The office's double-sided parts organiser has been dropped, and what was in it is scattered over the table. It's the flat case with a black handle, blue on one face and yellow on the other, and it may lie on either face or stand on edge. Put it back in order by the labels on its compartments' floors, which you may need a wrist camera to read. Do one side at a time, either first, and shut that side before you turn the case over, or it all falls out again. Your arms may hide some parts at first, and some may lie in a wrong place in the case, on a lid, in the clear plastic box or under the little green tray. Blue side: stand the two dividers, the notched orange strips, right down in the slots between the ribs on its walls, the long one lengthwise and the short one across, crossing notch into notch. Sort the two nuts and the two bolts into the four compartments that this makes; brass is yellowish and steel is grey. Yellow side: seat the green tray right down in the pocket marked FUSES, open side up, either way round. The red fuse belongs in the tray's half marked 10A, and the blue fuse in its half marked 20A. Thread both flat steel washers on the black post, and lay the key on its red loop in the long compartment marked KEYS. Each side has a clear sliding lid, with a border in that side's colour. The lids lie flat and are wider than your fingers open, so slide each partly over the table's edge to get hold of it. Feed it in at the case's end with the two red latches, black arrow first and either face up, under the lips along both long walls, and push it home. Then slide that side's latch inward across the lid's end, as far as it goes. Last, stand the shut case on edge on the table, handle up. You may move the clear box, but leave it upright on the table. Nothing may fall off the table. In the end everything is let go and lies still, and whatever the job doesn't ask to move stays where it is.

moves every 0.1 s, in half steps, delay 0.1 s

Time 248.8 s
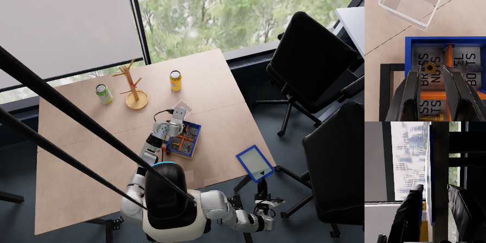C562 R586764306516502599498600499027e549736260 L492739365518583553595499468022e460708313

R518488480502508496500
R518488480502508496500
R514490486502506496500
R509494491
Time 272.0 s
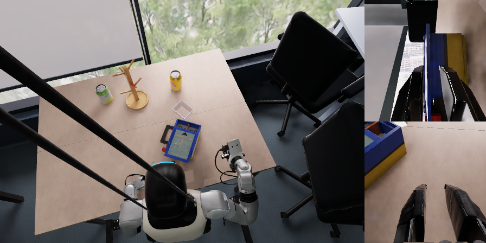C562 R542739339474552581595500531020e556731266 L486748322585502552499600498016e441745258

R505510493
R503508492
R502504496
hold
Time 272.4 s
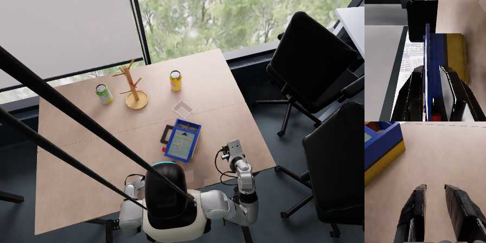C562 R543740338474553581595500530020e556731265 L486748322585502552499600498016e441745258

hold
hold
L500500500500500500484
L500500500500500500484
L500500500500500500495
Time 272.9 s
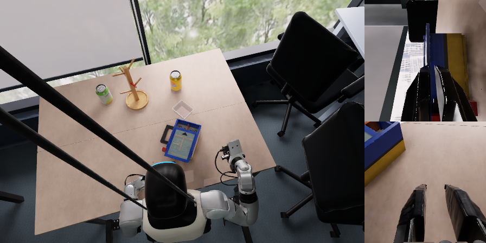C562 R543740338474553581595500530020e556731265 L486748322585502552499600498003e441745258

hold
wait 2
L505496511
L508492521
L510494533
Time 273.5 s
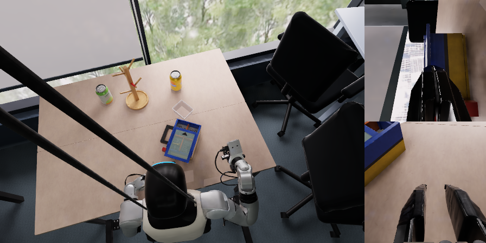C562 R543740338474553581595500530020e556731265 L486747323586502552499600499000e441746259

L512498538
L512502538
L511504540
L510506533
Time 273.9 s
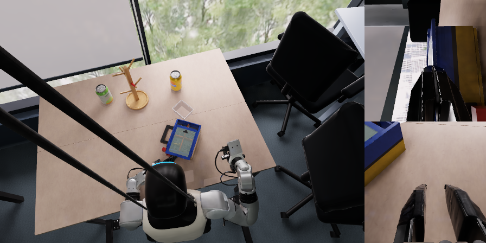C562 R543740338475553581595500530020e556731265 L488746329586501552500600499000e442746265

L508506531
L507506525
L507504525
L504502517
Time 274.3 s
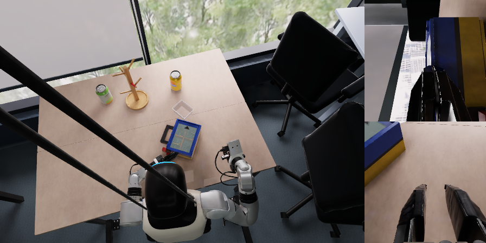C562 R543740338475553581595500530020e556731265 L490746334586501552499600499000e443746269

L501502510
L499502508
L499502506
L499502506
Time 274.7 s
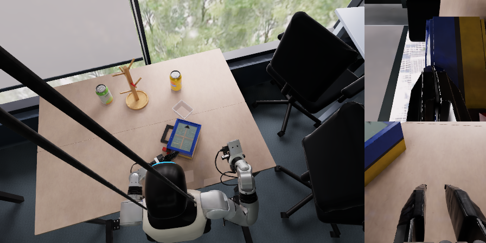C562 R543740338475553581595500530020e556731265 L490747334586501551500600498000e443746270

L497500506
L497500506
L498500504
hold
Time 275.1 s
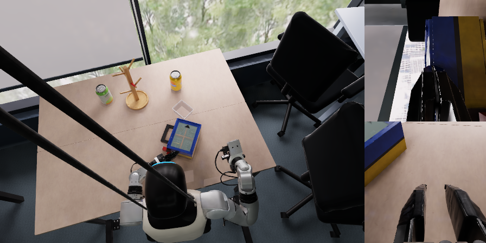C562 R543740338475553581595500530020e556731265 L490747335586502551499600498000e443746270

hold
L484492484
L470486466
L467440472502498496500
L475402487504498497500
